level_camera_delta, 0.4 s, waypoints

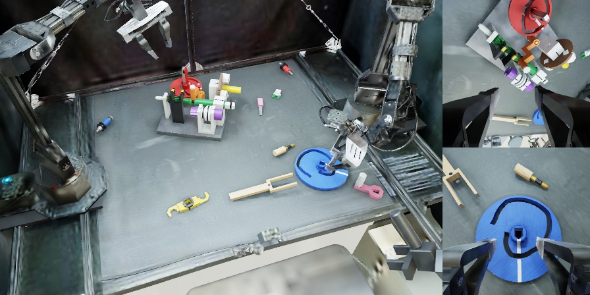R 311 803 677, -48 85 20, 40 1 91, 53. L -172 587 901, 32 95 2, 77 -28 57, 39. Camera 864, 0 74 67, 100 0 0

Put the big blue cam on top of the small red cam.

R500499502500500501501 L490480446520552502500
